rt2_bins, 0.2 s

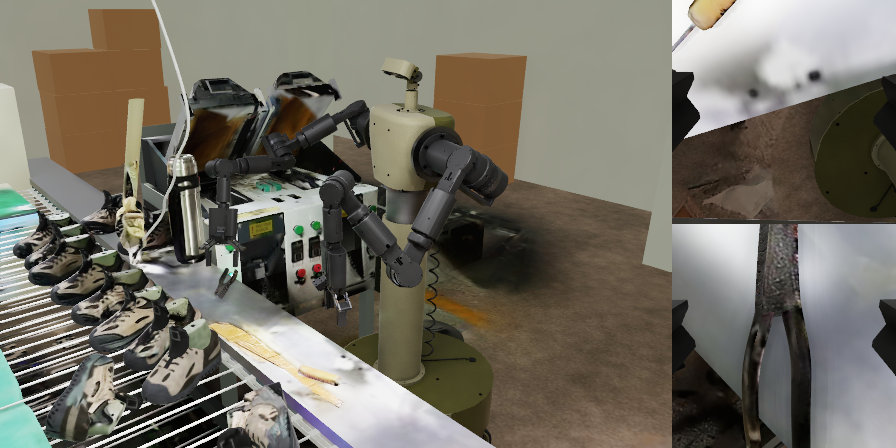R 595 -177 74, 14 32 -94, 92 -39 0, 78. L 399 406 149, -4 -3 -100, 0 -100 3, 78. Camera 863 1675 897, -32 -88 -34, -94 34 0

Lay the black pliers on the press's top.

0 128 129 128 128 128 128 0 128 128 128 128 128 128 0
